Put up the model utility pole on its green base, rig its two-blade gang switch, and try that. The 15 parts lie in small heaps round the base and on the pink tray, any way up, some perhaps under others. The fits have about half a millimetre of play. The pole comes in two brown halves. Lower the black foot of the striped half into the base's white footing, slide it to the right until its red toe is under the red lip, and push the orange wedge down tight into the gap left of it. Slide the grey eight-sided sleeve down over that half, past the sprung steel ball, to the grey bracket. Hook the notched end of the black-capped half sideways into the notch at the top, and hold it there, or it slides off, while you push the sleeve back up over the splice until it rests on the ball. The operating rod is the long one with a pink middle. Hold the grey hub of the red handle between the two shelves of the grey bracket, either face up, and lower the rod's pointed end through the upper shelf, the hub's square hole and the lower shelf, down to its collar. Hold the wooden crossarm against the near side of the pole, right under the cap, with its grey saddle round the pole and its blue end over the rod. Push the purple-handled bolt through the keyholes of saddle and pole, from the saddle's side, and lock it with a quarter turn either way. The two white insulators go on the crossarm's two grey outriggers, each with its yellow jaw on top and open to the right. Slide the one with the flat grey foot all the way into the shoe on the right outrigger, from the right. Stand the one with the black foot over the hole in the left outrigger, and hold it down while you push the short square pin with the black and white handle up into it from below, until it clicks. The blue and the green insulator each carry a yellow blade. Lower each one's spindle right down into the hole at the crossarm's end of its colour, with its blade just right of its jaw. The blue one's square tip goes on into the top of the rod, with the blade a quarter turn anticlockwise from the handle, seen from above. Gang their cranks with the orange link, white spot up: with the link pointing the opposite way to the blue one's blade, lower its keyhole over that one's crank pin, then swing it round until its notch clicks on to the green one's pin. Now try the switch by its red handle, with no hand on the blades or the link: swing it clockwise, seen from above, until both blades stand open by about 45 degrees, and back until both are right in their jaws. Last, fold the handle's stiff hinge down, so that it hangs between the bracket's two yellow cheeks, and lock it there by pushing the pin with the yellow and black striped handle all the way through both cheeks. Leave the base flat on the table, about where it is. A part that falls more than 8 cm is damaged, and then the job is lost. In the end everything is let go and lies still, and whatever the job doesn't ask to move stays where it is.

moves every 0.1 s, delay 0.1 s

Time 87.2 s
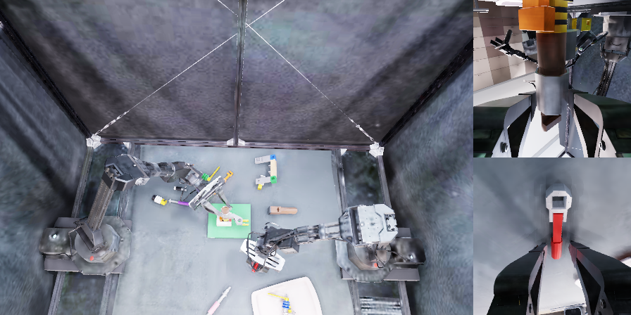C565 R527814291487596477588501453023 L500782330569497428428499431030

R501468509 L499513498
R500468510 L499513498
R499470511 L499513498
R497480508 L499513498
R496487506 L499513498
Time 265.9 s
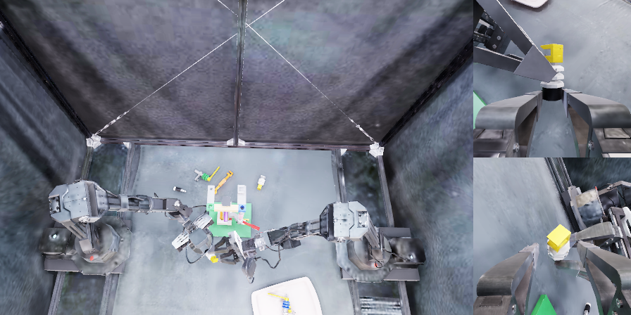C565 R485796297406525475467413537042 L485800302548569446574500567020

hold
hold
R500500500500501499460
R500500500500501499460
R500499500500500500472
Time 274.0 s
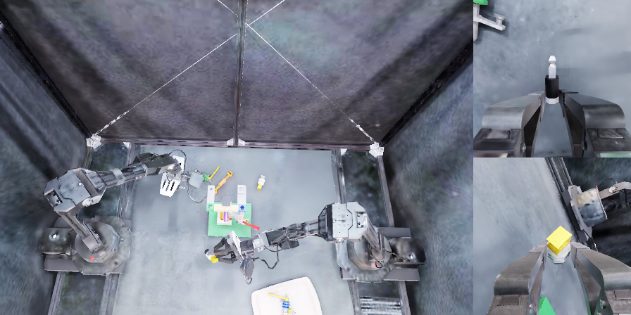C565 R485796297406525476467414538023 L449805366498600501523499597013

hold
R495488497496498502490 L502503487494501498490
R491476493491496505490 L505506473487503496490
R488454484487491508490 L511506452478505491490
R488438478484488511490 L513507435471506487490
R493428473483485511490 L521501427467505480490
R497425471483483510490 L528493425466503474490
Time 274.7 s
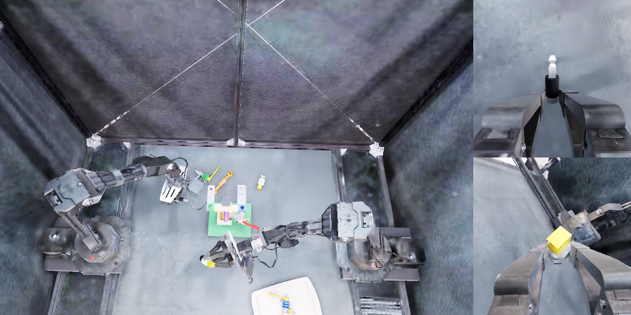C565 R482779288409510459468421553023 L456806346515594470534524591013

R502423470483480509490 L536482434469500469490
R506422471484479507490 L540474443472497466490
R510422475485476504490 L543466460477492463490
R513421480486475502490 L543461474481488461490
R514426494490474496490 L540460494487482461490
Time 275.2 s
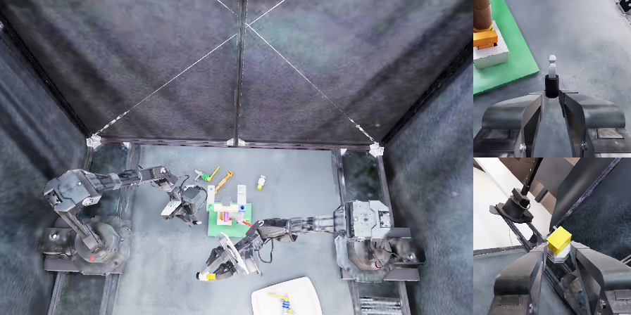C565 R485746274428489431451437560023 L476794325559557442549532581013

R514430505494474491490 L537459508491478462490
R507446530500481484490 L529463525496473466490
R501459548505487480490 L523467535500471470490
R494479567508496477490 L512476539503472477490
R488496579510503475490 L504484538503474483490
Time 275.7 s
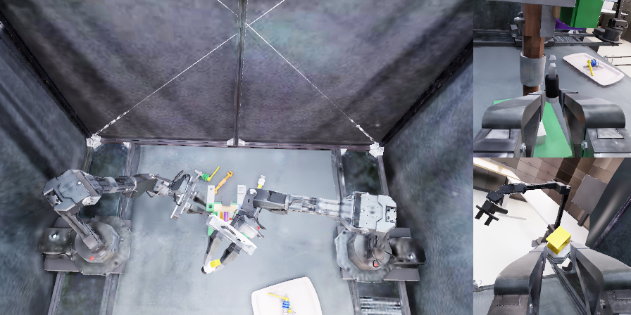C565 R489723285450502413421459545023 L490776336595514471528510595013

R485511585509510475490 L499492531503479489490
R485517587508513477490 L496497524502484493490
R489522585507515479490 L496502512500491497490
R491526585506517481490 L496505503499496499490
R495530580505518483490 L496507498
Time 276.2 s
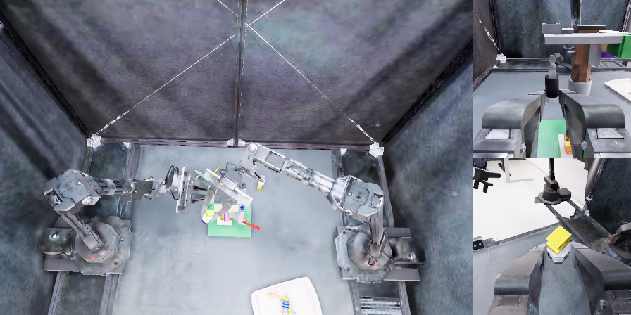C565 R486729319442531424419486556023 L490771347600503492507502600013

R498532576504517484490 L497508496
R500533563503515486490 L497508496
R502533551502513488490 L497508496
R500530532501508494490 L498506497
R498527518501504498490 L498505498
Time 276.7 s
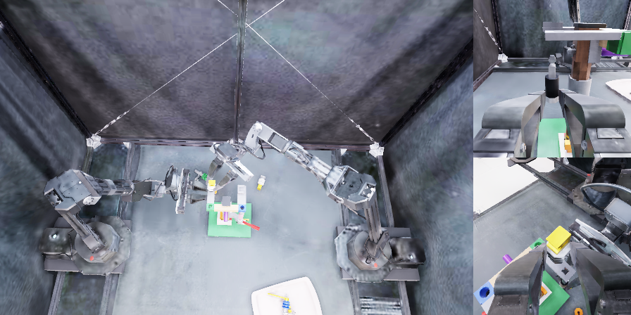C565 R487742342437546437429500571023 L489772346600503493507503600013

R497520510 L499502498
R497512508
R497507507
R497506507
R497506507
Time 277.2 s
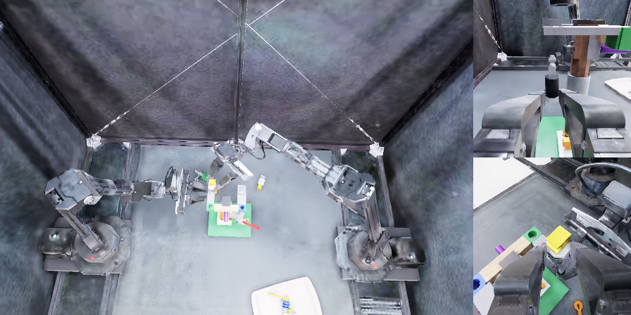C565 R487746343437547438430500571023 L489773346600503493507504600013

R498503505
R499501504
R500500504
R500499502
hold
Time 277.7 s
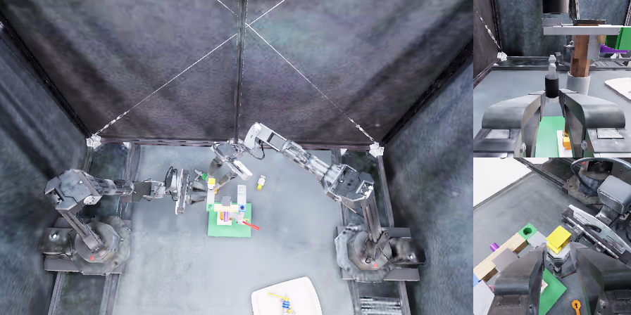C565 R487747344437547438430500572023 L489773346600503493507504600013

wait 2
R499501498
R498503497502500499490
R499504498
R499503496
R499502496
R500502496
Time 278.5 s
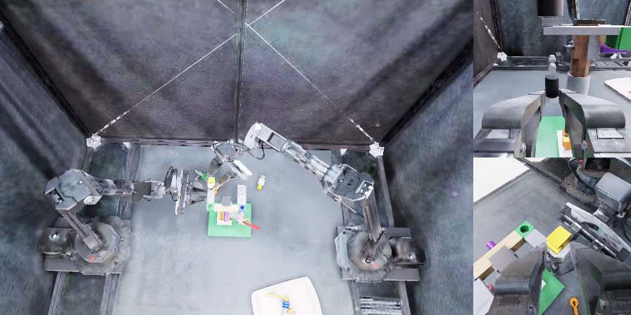C565 R486748345436548440431499572023 L489773346600503493507504600013

R500502495
R500502495
R499500496
R499499496
R500499498
hold
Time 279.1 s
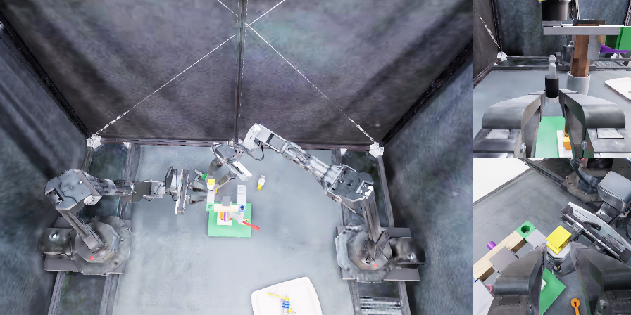C565 R486748344437548439431500572023 L489773346600503493507504600013

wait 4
R500498500
R500498501
R500498500
R500498501
R500498501
R500498500
R500499499 L500498499500499500490
R500501499 L499495500500498500490
R500502500 L499491498500497499490
R500502499500499500490 L499487496501497499490
R500503499 L500488495501497499490
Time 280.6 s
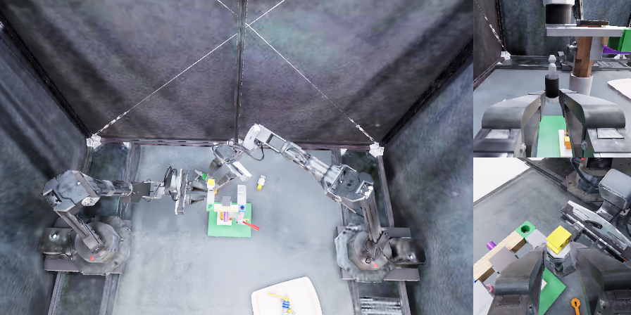C565 R486749344437548440431500572023 L488771346600504497503504600013

R500503499 L500491496
R500503499 L500495497
R500503499 L500496499
R500503499 L501495498
R500503499 L501495498
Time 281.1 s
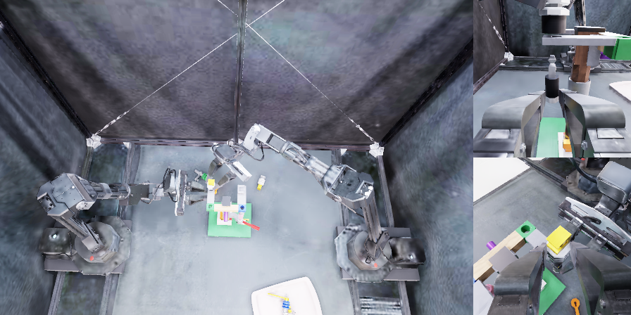C565 R486749344437548440431499572023 L488770346600504498502504600013

R500503499 L501496498
L501498499
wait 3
R500502499
R499501498
R499501499
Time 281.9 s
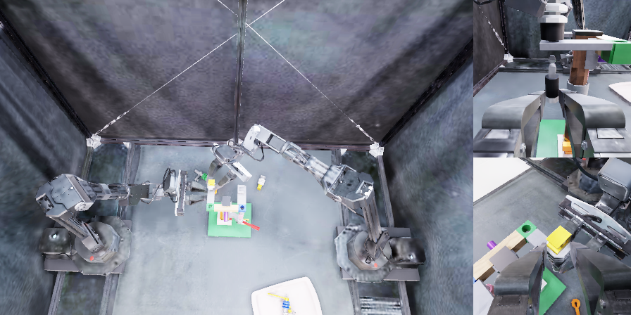C565 R486749344437548439430500572023 L488770345600503498502503600013

hold
hold
hold
L500497499
L500492500499500499490
L500490500
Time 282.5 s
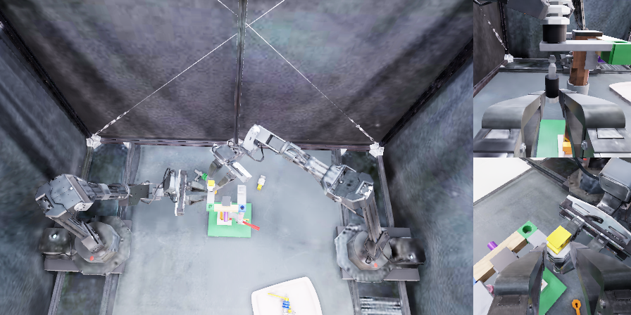C565 R486749343437548439430500571023 L488769345600503498502503600013

L500491500
L500494500
L501497501
L501498501
L501498501
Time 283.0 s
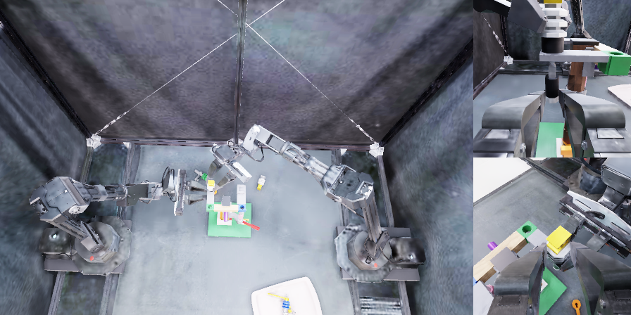C565 R486749343437548439430500571023 L488767345600503498502504600013

L501498501
L501498501
L501498501
L501498501
L501498501
L501498501
L501498501
L501498501
hold
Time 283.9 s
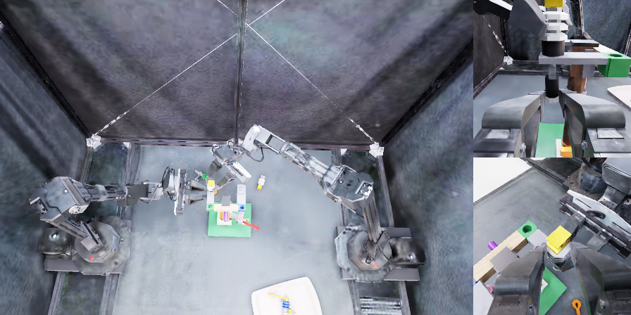C565 R486749343437548439430500571023 L488766345600502498502504600013

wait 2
R500501501500500499490 L500497500
R499504501500499498490 L500494501
R499504502 L500492500500499501490
R500502501 L500492501
L500494501
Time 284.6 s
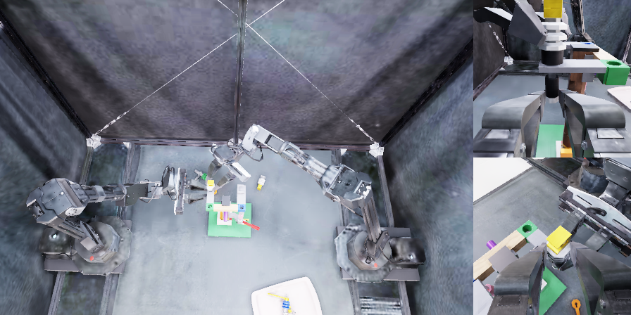C565 R486750344438549438430500571023 L488764345600503498502504600013

R500502501 L500493501
L501492501
R500502501 L501494501
L500496501
L500497501
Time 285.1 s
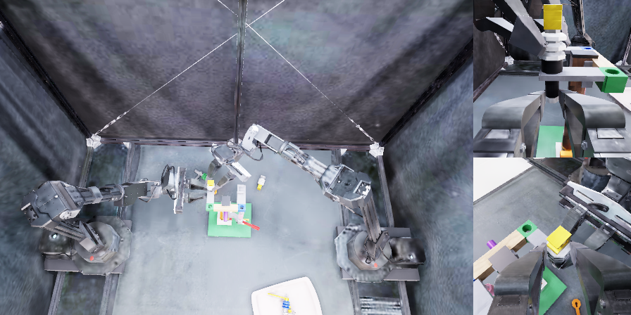C565 R486750344438549438429500571023 L488763345600504498501505600013

L500496501
L500496501
L500497501
L501497501
L501497501
L501497501
L501497501
L500497501
L500497501
L500497501
L500498501
hold
L500498501
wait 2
R500504500500500499490 L500497501
R501506501501500498490 L500495502499500499490
R501506501 L500495502
R501506501 L500495501
R501506500 L500495501
R501506500 L500495501
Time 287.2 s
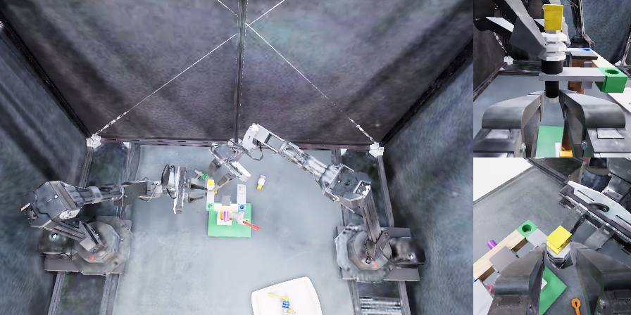C565 R486749344438549438429500571023 L488763345600504498502505600013

R501506500 L500495501
R501506500 L500495501
R501507500 L500495501
R501507500 L500496501
R501507500 L500496501
R501508500 L501497501
R501508500 L501497501
R501508500 L501497501
R501508500 L500497501
R501508500 L500498501
R501508500 L500498501
R501508500
R501508500
R501508500 L500497501
R501508500 L500494502500500498490
R501508499 L501495502
R500509500 L500495501
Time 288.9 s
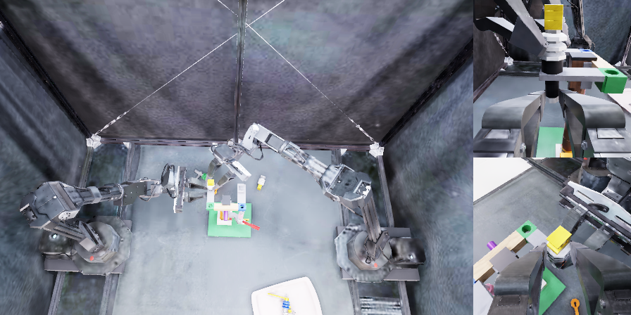C565 R486749344438549439429500571023 L488762345600504498502505600013

R500509500 L500495502
R501509499 L500495502
R500509499 L500495502
R501509499 L500495502
R501509499 L501495501
R501509499 L500496501
R501510499 L500496501
R501510500 L500497502
R501511500 L501497501
R501511500 L501497501
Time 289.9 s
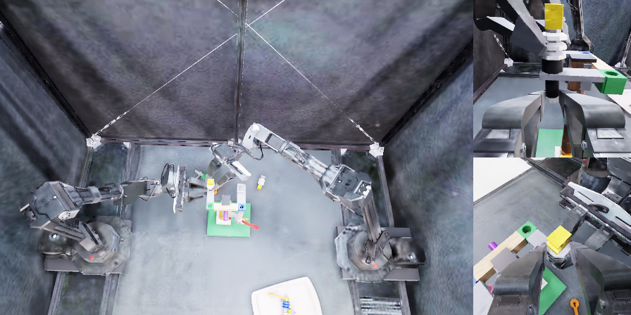C565 R486748344438549439429499571023 L488761346600503498502505600013

R501512500 L501498501
R501512500 L501498501
R501512500 L501498501
R501512500 L501498501
R501512500 L501498501
R501512500 L501498501
R501512500
R501512500
R501512500
R501512500
R501509500500500498514 L500500501
R500506500500500499512 L501502501
R499503499500500499510 L500504501
R500494498 L499511499
R500494497 L499514497499500504490
R500495497 L499515497499500504490
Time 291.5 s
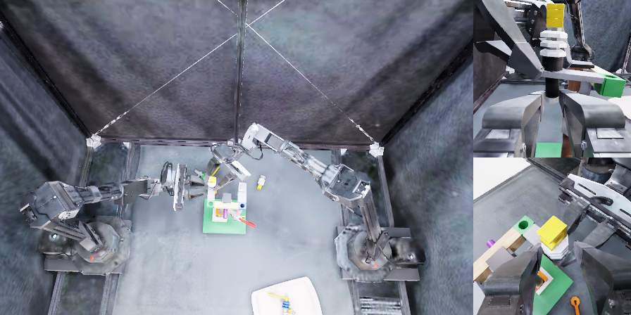C565 R486750345438550439430501571033 L489758347600499498502504600013

R500495498 L499514497499500504490
R500495497 L499515496499500504490
R500496497 L499515496499501504490
R500496498 L499515496498501504490
R500496498 L498514497499501504490
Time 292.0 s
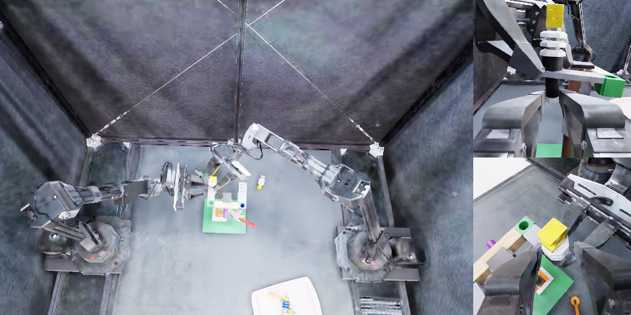C565 R486750345438550439430501571033 L489758347600498499501505600013

R500496498 L498513497499501504490
R500496498 L498513497499501504490
R500496499 L498512496499501504490
R500496500 L499511496499501504490
R500496501 L499511496499501504490
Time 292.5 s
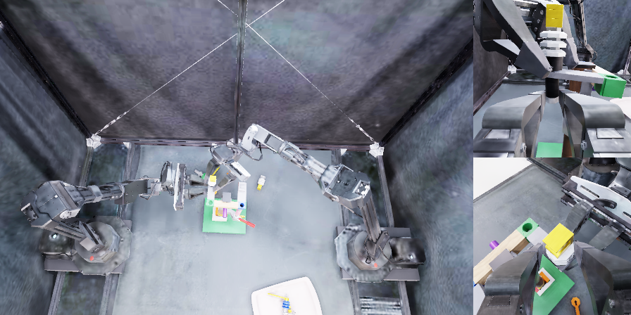C565 R486750344439550439430501571033 L489759347600498499501505600013

R501496501 L500510495499501503490
R500496501 L500509495499501503490
R500496500 L500506496
R501496500 L501503496
R501498500 L501501497
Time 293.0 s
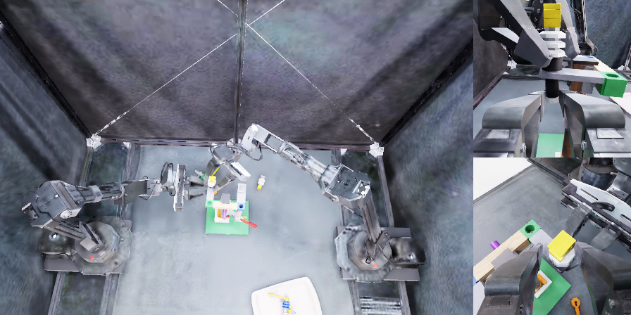C565 R486750344439550439430500571033 L488761347600501500500505600013

R500499501 L501500496
L501500497
L501500497
L501500497
L500500498
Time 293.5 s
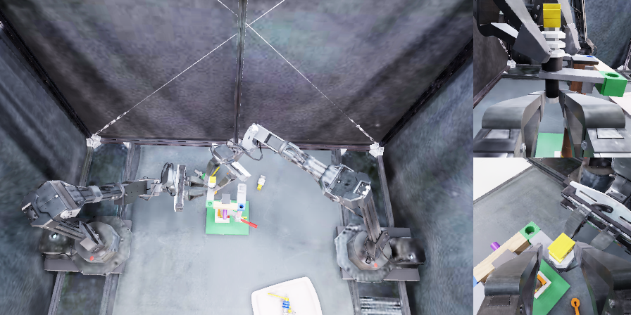C565 R486749344438550439430500571033 L489761347600501499501506600013

hold
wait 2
R505496505
R510491510
R518485519
R525480527
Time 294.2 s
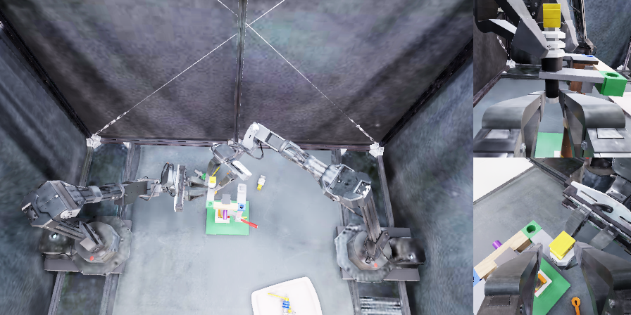C565 R488747345439550438429500570033 L489761347600502499501506600013

R522494526491498509500
R517509521482494517500
R501536515474497524500
R488558512468503527500
R483565511471511523500
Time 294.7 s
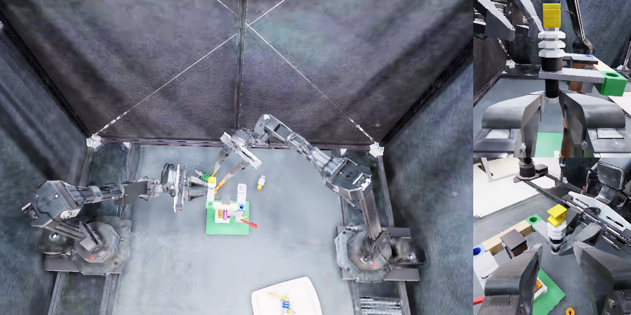C565 R492751353432514428427494568033 L489761346600502499501506600013

R484564512475516518500
R490552513482516511500
R494542509487513506500
R498527504492507502500
R500519500495503499500
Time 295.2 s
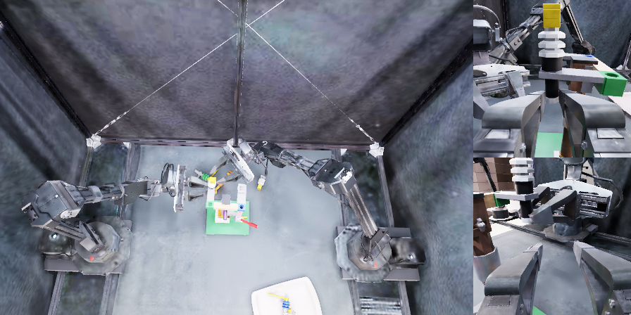C565 R488768359419483444444497583033 L489761346600502499501506600013

R500513497497500498500
R500512496497499498500
R500513496498499498500
R501512496498499498500
R501509496
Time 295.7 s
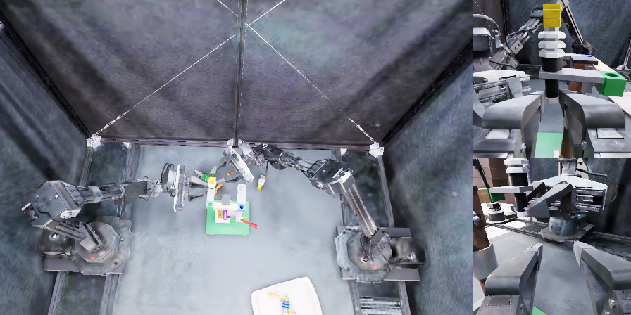C565 R488770359418483445444499583033 L489761346600502499501506600013

R501506498
R500503498
hold
hold
hold
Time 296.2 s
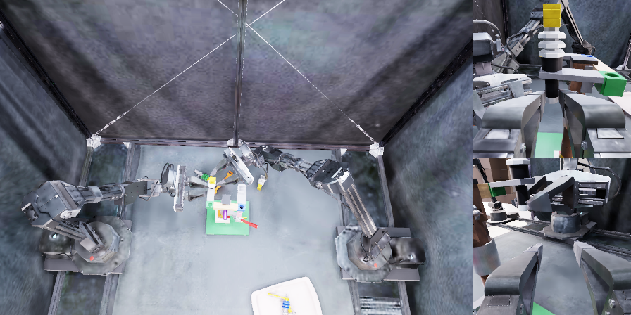C565 R488771358419483445444500583033 L489761346600502499501506600013

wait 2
R500500501500500500507 L500500500500500500514
R500501501500500500507 L500500500500500500511
R500500501500500500505 L500500501500500500508
L499499505
L498500506
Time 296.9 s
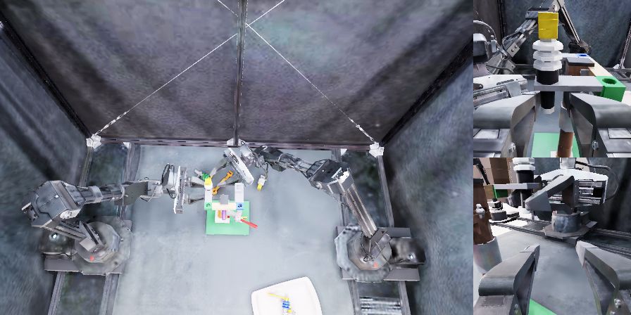C565 R488772358419483444444500583040 L489761345600502497503505600024

L498500506
R504503495506496497500 L493500505
R508507489511492493500 L488501504
R518512486520487489500 L479501502
R526511486527484486500 L474500501
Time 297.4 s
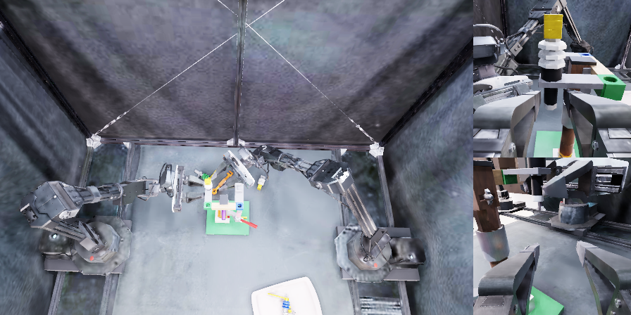C565 R491777353424496435435497576040 L485761346600502498502505600024

R535511496533483484500 L475500501
R541513506535483482500 L478501500
R546516519536485479500 L487502499
R549518529538487478500 L494501500
R553517540538490478500 L498502499
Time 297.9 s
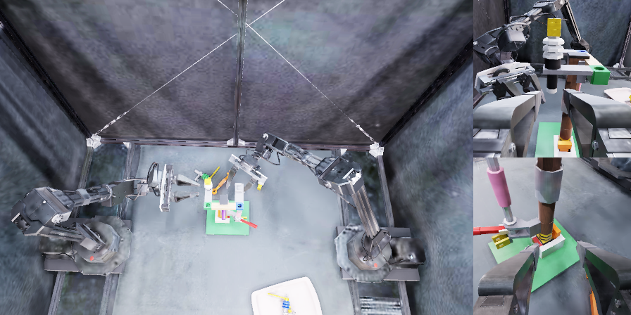C565 R509787353452550428414489550040 L478761347600501498502505600024

R554517548539492478500 L499502499
R554515555538494478500 L499502500
R553514558537496478500
R544515552531497482500
R537517544527497486500
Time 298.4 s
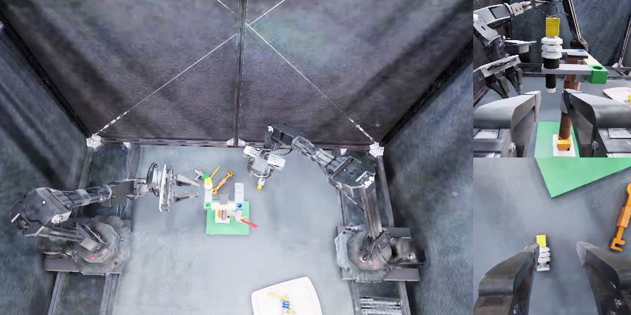C565 R531797373484591462406497534040 L477761346600501498502505600024

R524518527517499491500
R512516514510500496500
R505508506505501499500
R502503503
R502499502
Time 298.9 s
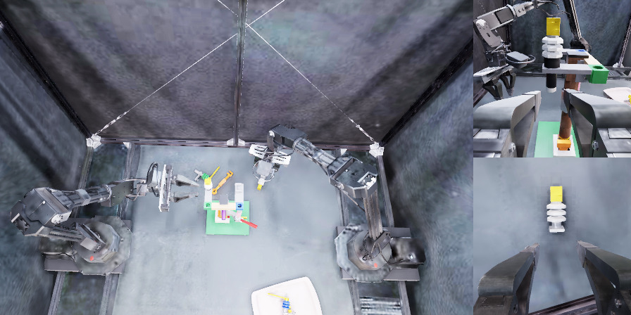C565 R537804379492597476405500532040 L477761346600501498502505600024

R502497501
R501497501
R501496501
R501497501
R500497501
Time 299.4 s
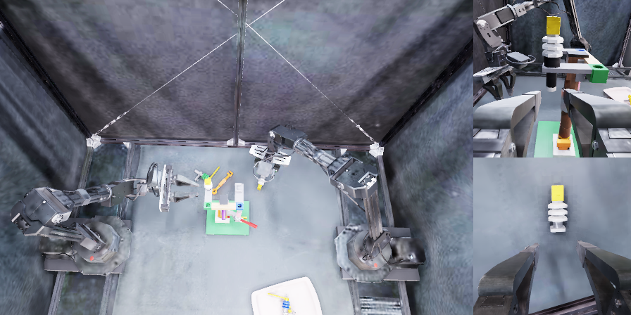C565 R537804379492597477405500532040 L477761346600502498502506600024

R500498501
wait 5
R498508498
R498516496
R497521494
R498525492
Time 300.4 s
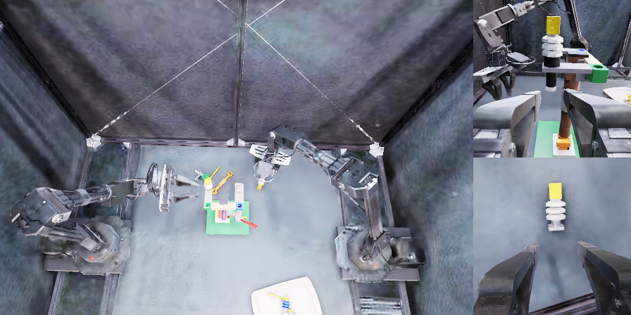C565 R537805380490597479406498533040 L477761346600502498502506600024

R498525491
R499525492
R500519493497499498500
R500514494497499498500
R501511494
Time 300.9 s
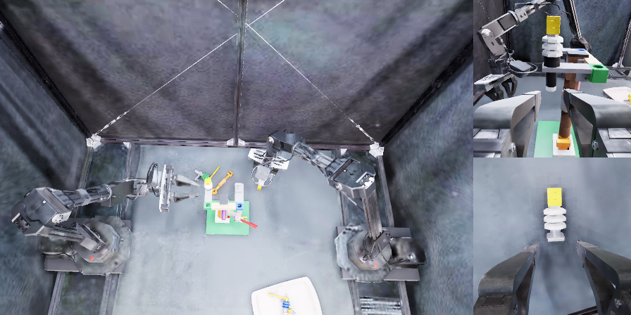C565 R536811378491597478406499534040 L477761346600502498502506600024

R500509495
R500509495
R500509495
R500506496
R500504498
